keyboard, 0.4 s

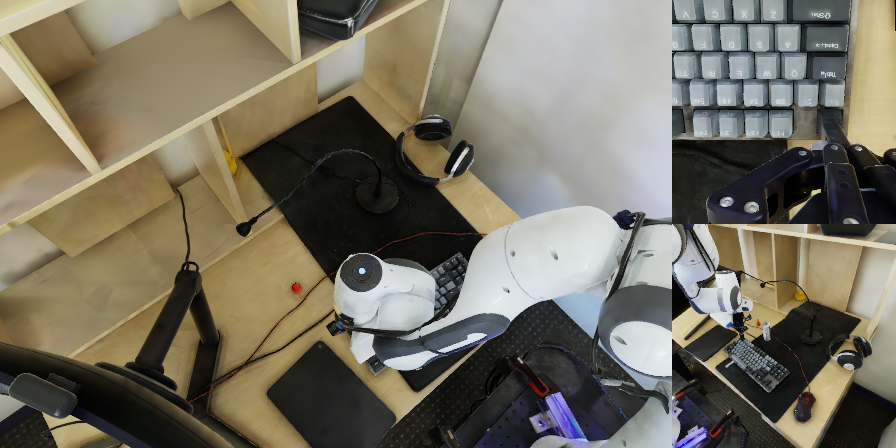R 45 1050 277, 0 100 1, -84 0 -54, 0. Camera 1101, 1 89 46, 100 -1 0

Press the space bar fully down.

> d35 r29 s7 x1
